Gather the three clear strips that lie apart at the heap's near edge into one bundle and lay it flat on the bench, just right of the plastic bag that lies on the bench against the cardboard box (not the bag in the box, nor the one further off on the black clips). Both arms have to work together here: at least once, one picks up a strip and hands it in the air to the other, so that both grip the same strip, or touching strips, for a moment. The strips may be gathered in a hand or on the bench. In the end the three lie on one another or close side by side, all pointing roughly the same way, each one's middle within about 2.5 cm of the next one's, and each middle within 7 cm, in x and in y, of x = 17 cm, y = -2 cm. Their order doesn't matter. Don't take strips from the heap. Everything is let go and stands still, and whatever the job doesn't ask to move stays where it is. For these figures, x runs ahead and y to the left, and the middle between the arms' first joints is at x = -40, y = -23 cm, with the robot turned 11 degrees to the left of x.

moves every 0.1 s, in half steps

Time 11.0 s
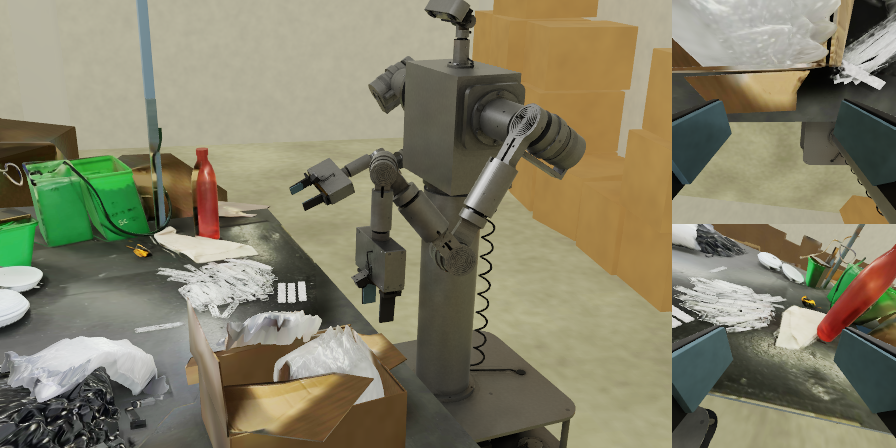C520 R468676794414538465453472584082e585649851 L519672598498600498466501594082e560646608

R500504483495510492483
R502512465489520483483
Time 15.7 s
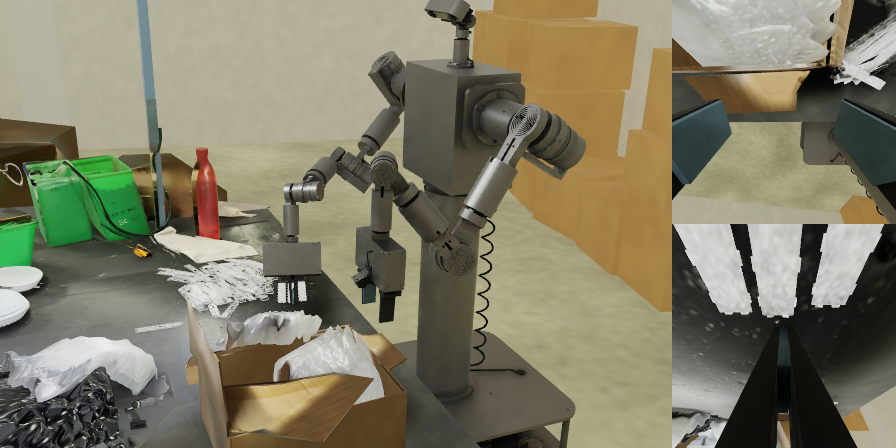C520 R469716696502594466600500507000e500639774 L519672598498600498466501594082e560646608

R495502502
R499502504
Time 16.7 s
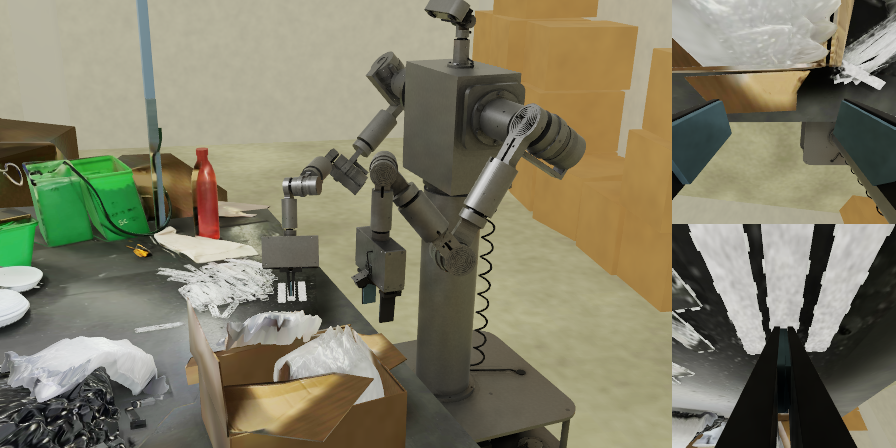C520 R468715707503594466600500507000e495644789 L519672598498600498466501594082e560646608

R499470527506500500540e475488521
R492466561513498500540
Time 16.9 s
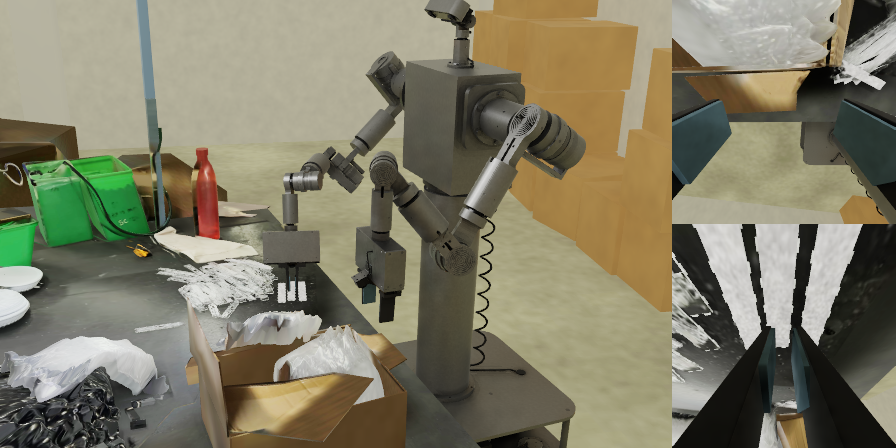C520 R468712712503595469600499507022e492644792 L519672598498600498466501594082e560646608

R492478591516498502535
R487490617518500502516
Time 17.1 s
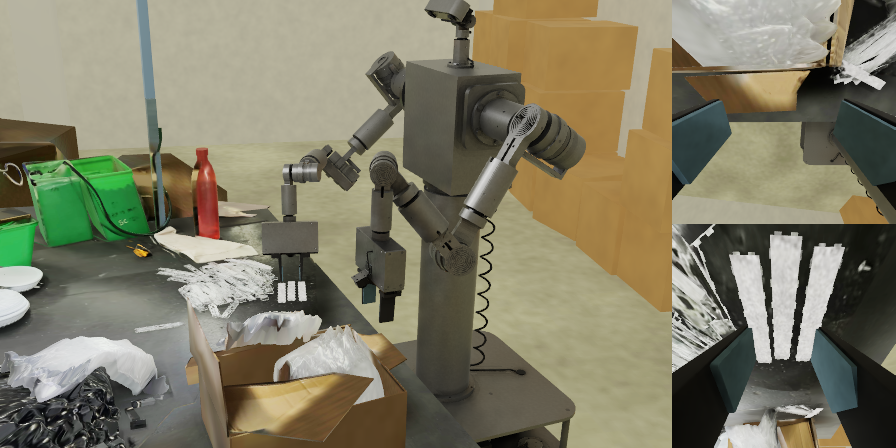C520 R466709722502597475600500508046e490644798 L519672598498600498466501594082e560646608

R489498607516502502500
R492502586513502500500
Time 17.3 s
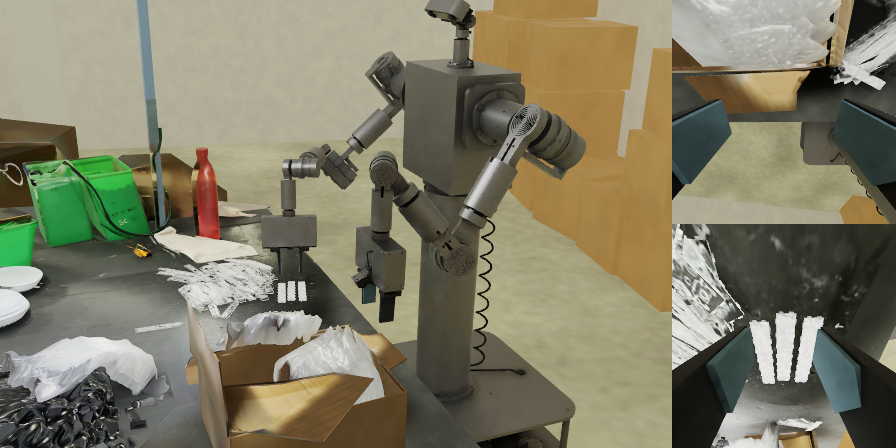C520 R465709733501598481600500507047e489645805 L519672598498600498466501594082e560646608

R496502545506500500500
R498502512e508508503
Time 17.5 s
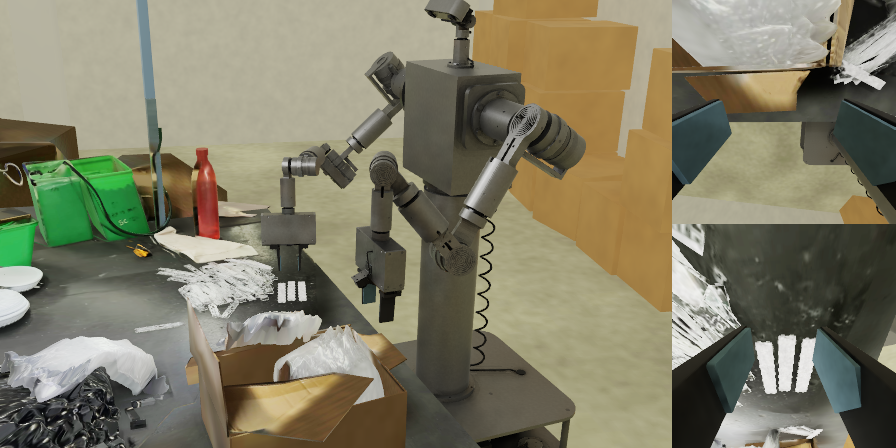C520 R464709737501598483600500507047e489645807 L519672598498600498466501594082e560646608

Re508508495
hold
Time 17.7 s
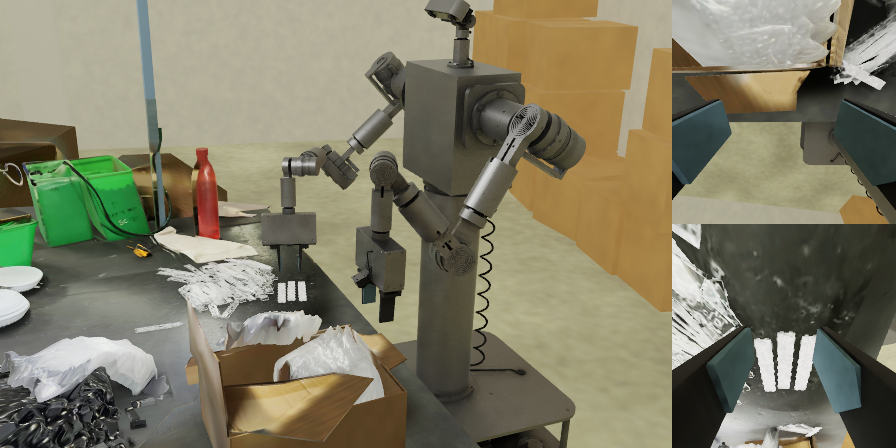C520 R465709737501598482600500507047e490646807 L519672598498600498466501594082e560646608

hold
hold
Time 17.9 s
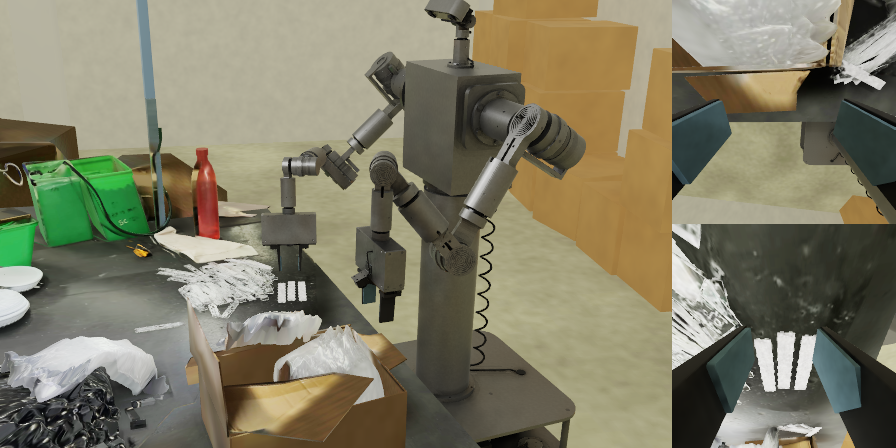C520 R465709737501598482600500507047e490646807 L519672598498600498466501594082e560646608

R502500471497500501460
R506500438494500500460
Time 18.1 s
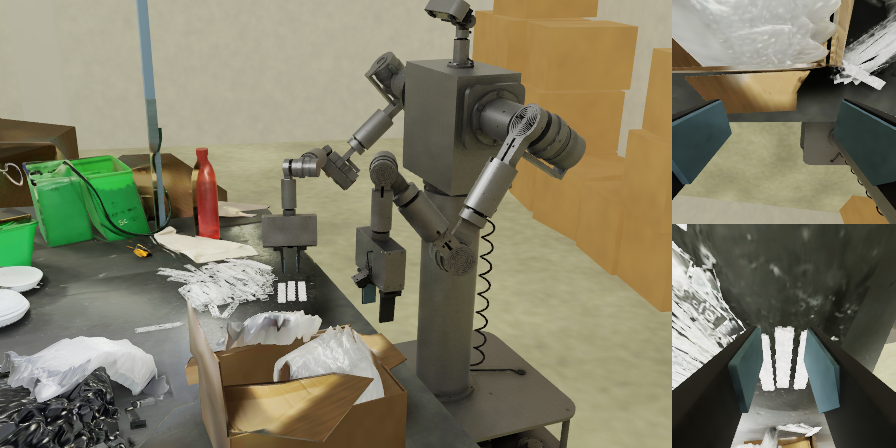C520 R465710733501598481600500507023e490646804 L519672598498600498466501594082e560646608

R510500408488500498468
R512500387485502499487
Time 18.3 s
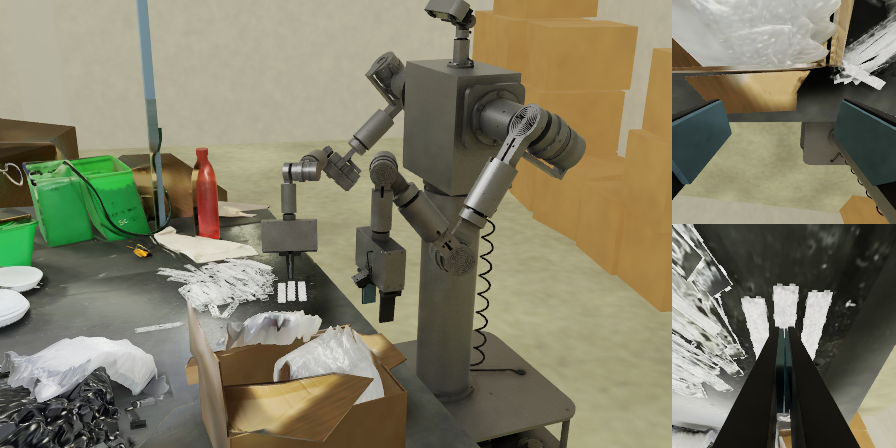C520 R466710722502597476600500506000e491645797 L519672598498600498466501594082e560646608

R514504381487502500500
R514508381487500500500
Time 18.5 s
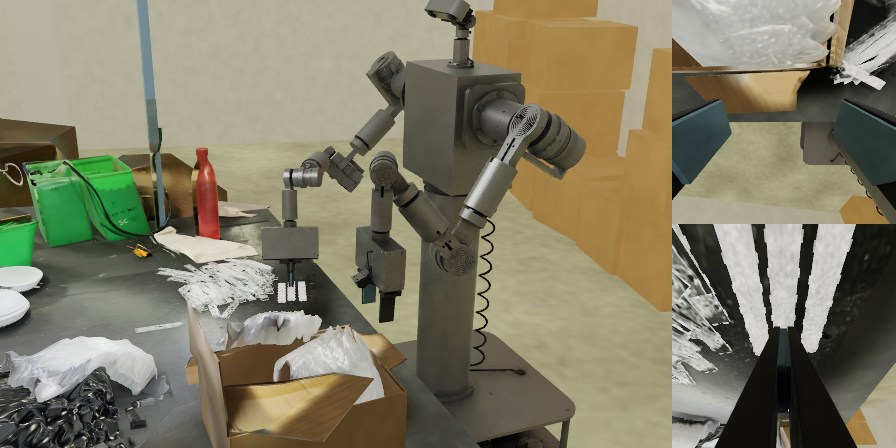C520 R467711709502596472600500505000e493642788 L519672598498600498466501594082e560646608

R512516404487500500500
R510524431490500498500
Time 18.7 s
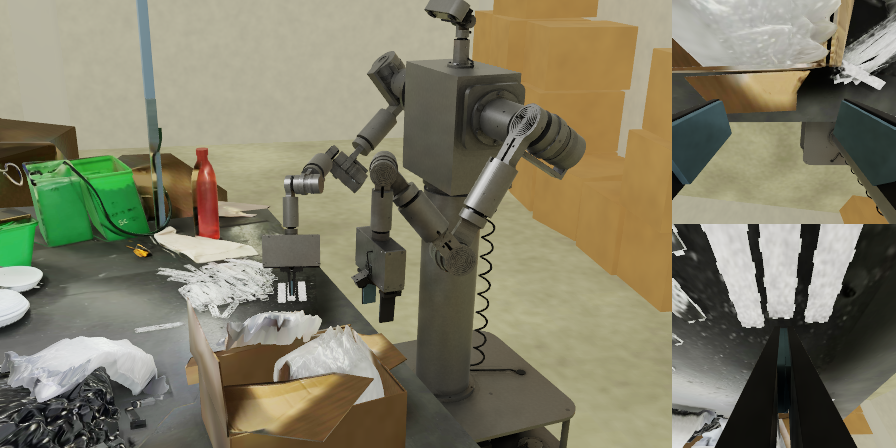C520 R468713700502594467600500505000e496640781 L519672598498600498466501594082e560646608

R507522475
R502516507
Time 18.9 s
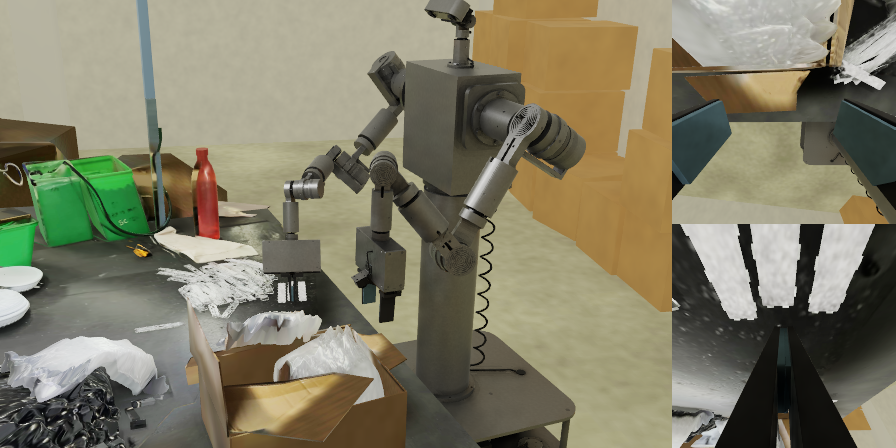C520 R469714698502594466600499505000e497639778 L519672598498600498466501594082e560646608

R501508509
R501502503
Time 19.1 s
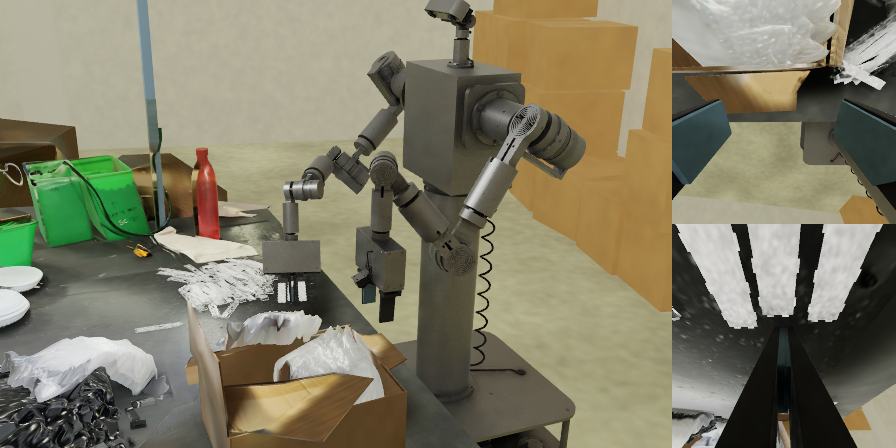C520 R469715698502594466600499505000e497640779 L519672598498600498466501594082e560646608

hold
hold
R500504500
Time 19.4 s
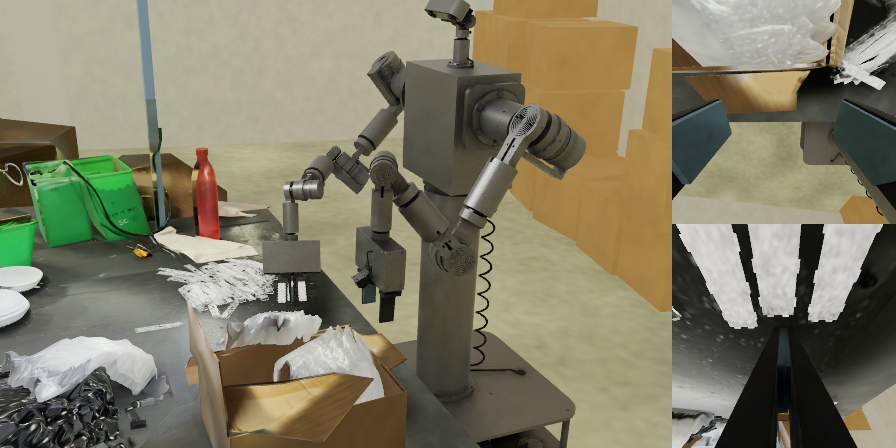C520 R469715698502594466600499505000e497640779 L519672598498600498466501594082e560646608

R497508501
R499506502
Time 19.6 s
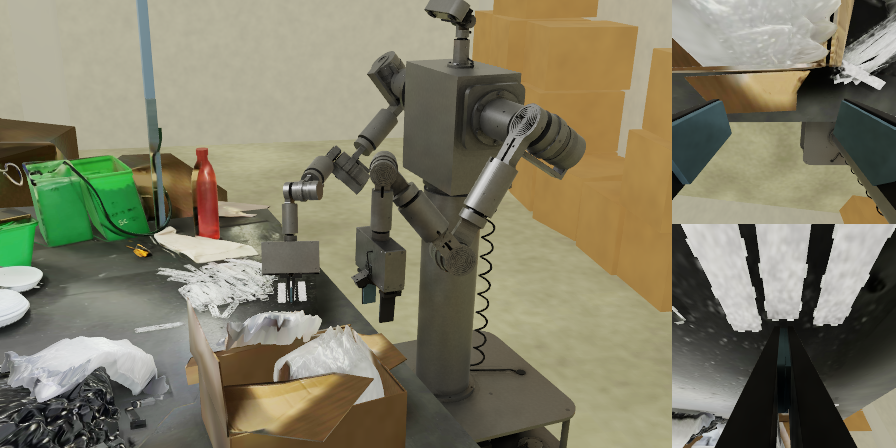C520 R468716699502594466600500505000e497640779 L519672598498600498466501594082e560646608

R501504503
R500502513
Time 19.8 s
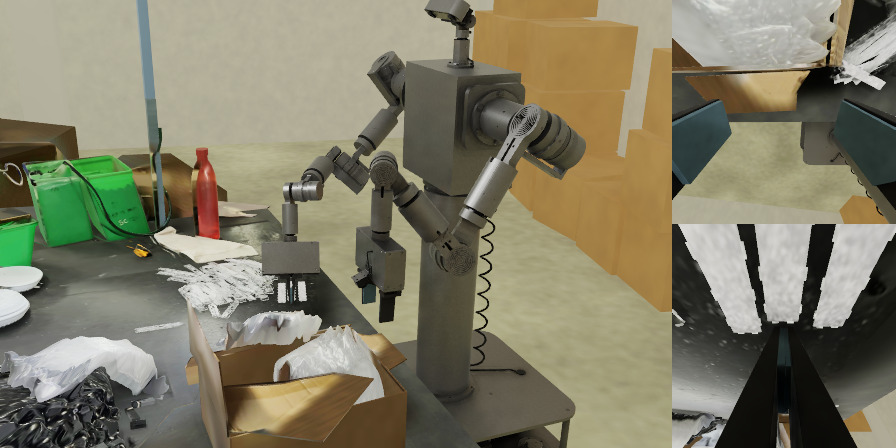C520 R468716699502594466600500505000e497640779 L519672598498600498466501594082e560646608

R500502523e480504531
R498504533e478506543
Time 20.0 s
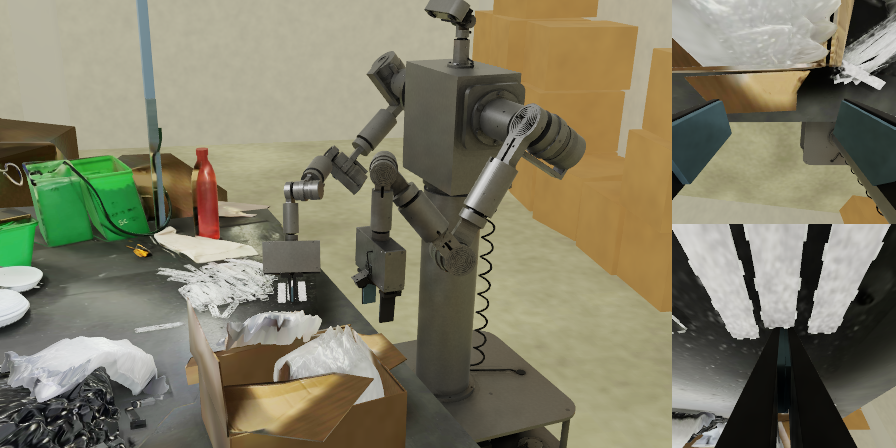C520 R468716701502594465600500505000e495641784 L519672598498600498466501594082e560646608

R494502538
R496502533
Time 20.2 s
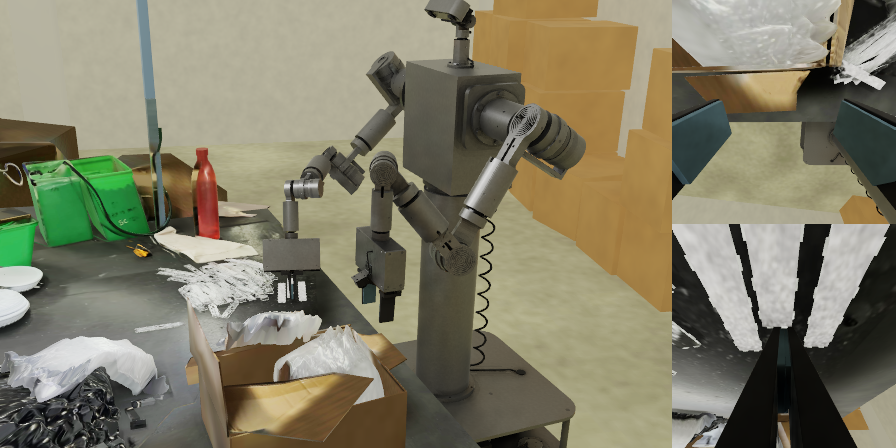C520 R468716704502594465600500506000e494642787 L519672598498600498466501594082e560646608

R499502527
R500490513
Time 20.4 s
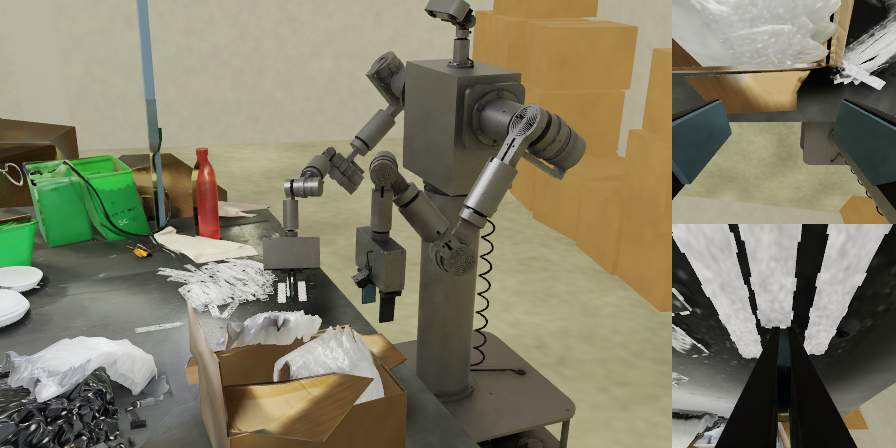C520 R468716707502594465600500506000e493643790 L519672598498600498466501594082e560646608

R500480500
R499470525506500502540
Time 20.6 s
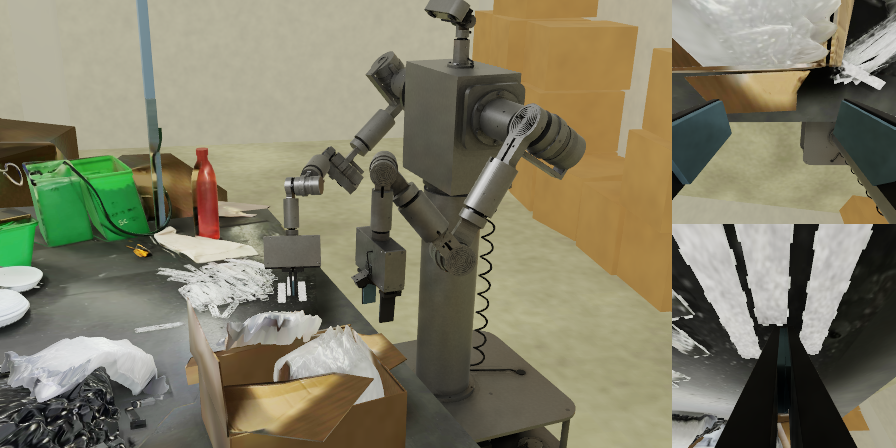C520 R469714709503594467600499506006e492643792 L519672598498600498466501594082e560646608

R496466556512500502540
R490478590516500502535
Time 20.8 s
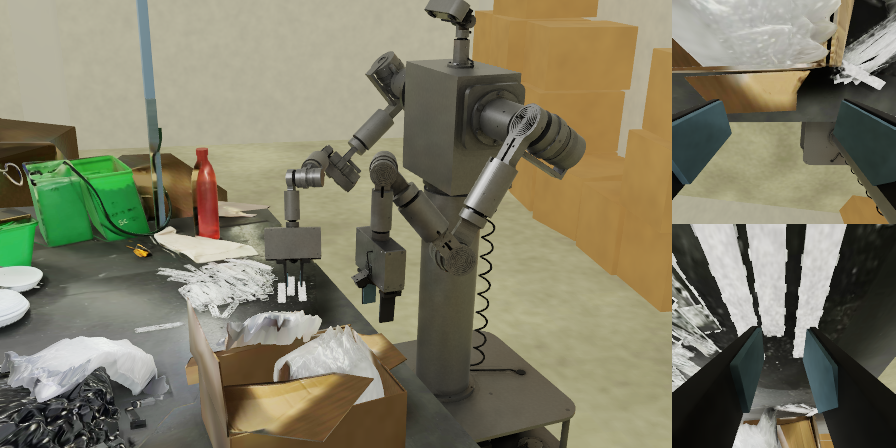C520 R468711717502596472600500506038e490643797 L519672598498600498466501594082e560646608

R491488612519500501516
R493498600515500501500
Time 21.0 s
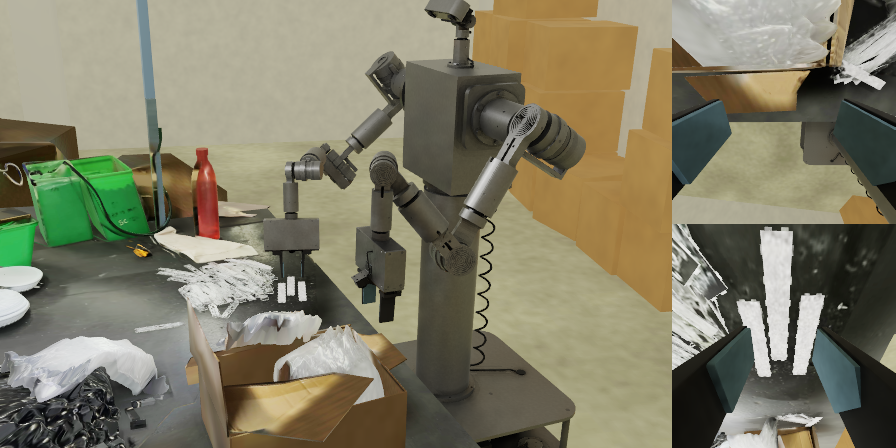C520 R467709728501598478600500506047e488644803 L519672598498600498466501594082e560646608

R493502583513500500500
R496502545508502501500
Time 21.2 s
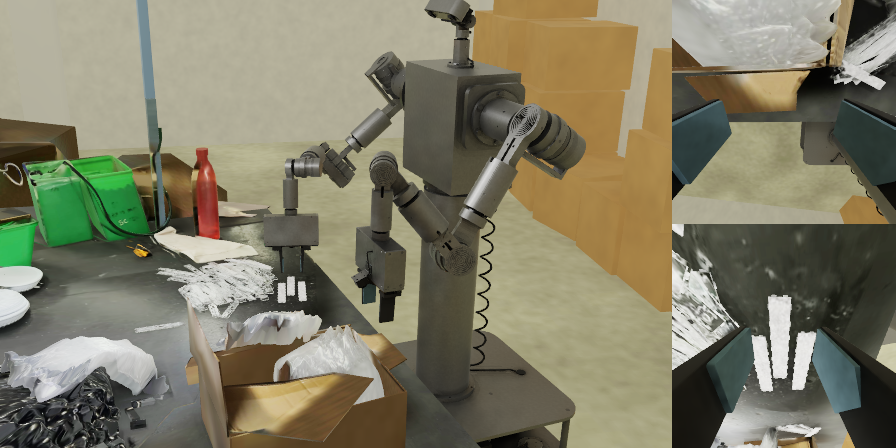C520 R466710736501599483600500506047e488644808 L519672598498600498466501594082e560646608

R498502512
hold
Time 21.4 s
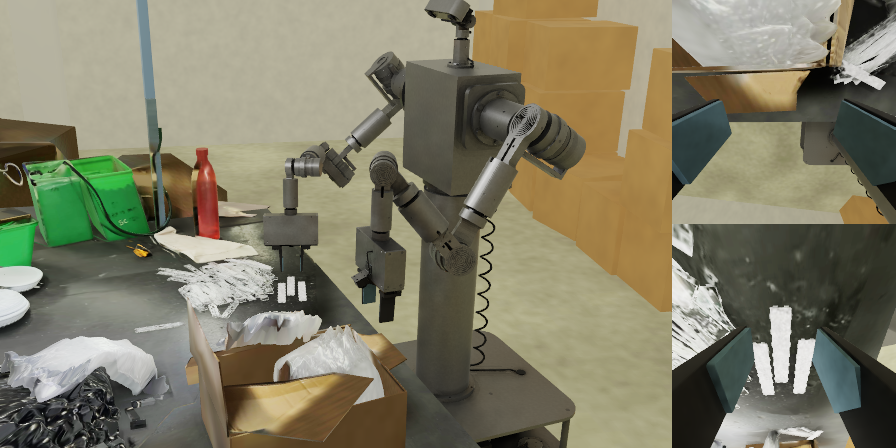C520 R466710737500599483600501505047e488644809 L519672598498600498466501594082e560646608

hold
hold
R500506496500500500490
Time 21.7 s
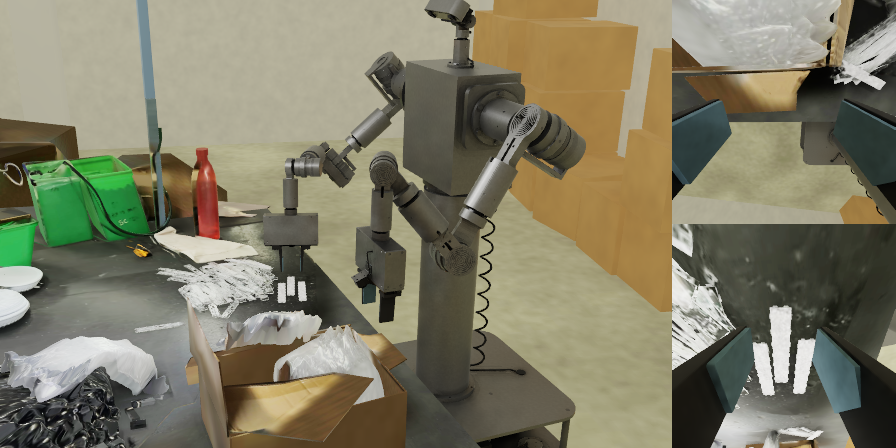C520 R466710737500599483600501505044e488644809 L519672598498600498466501594082e560646608

R500512494500500500490
R500518494
